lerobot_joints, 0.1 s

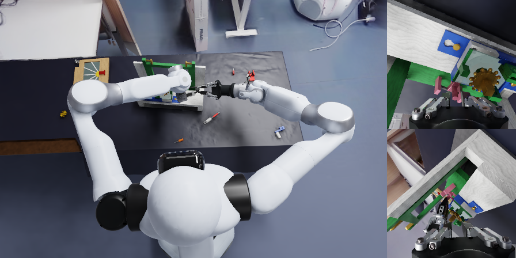R joints 32 33 -95 91 -149 -37 6, 532 -79 170, 30 89 -33, -73 0 -68, 19. L joints 139 74 -91 -87 20 3 65, 608 50 120, 48 17 -86, -25 97 5, 19. Camera -28 -21 1167, 34 -2 -94, -9 -100 -1
{"right_j1.pos": 32.0, "right_j2.pos": 33.3, "right_j3.pos": -95.5, "right_j4.pos": 91.2, "right_j5.pos": -149.0, "right_j6.pos": -36.6, "right_j7.pos": 6.4, "right_grip.pos": 21, "left_j1.pos": 138.6, "left_j2.pos": 73.9, "left_j3.pos": -90.8, "left_j4.pos": -86.9, "left_j5.pos": 19.7, "left_j6.pos": 3.1, "left_j7.pos": 65.3, "left_grip.pos": 21}

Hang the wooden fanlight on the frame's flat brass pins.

{"right_j1.pos": 32.0, "right_j2.pos": 33.3, "right_j3.pos": -95.5, "right_j4.pos": 91.2, "right_j5.pos": -149.0, "right_j6.pos": -36.6, "right_j7.pos": 6.4, "right_grip.pos": 21, "left_j1.pos": 138.1, "left_j2.pos": 73.8, "left_j3.pos": -91.1, "left_j4.pos": -87.5, "left_j5.pos": 19.5, "left_j6.pos": 3.3, "left_j7.pos": 65.9, "left_grip.pos": 22}
